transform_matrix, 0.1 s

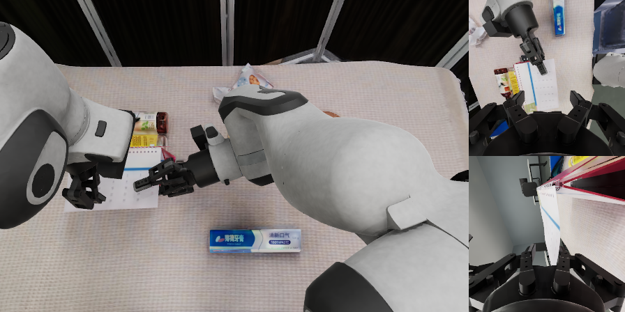R 340 208 176, -38 91 -16, -8 -21 -97, 40. L 329 245 309, -1 2 -100, -100 2 1, 85. Camera 168 9 853, 36 3 -93, 9 -100 1
right matrix: 0.921 -0.081 -0.381 0.340 0.358 -0.209 0.910 0.208 -0.154 -0.974 -0.164 0.176; gripper: 0.040
left matrix: -0.019 -1.000 -0.007 0.329 -1.000 0.019 0.019 0.245 -0.019 0.008 -1.000 0.309; gripper: 0.085

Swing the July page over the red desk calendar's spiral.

right matrix: 0.808 -0.509 -0.298 0.357 0.211 -0.222 0.952 0.202 -0.550 -0.832 -0.072 0.235
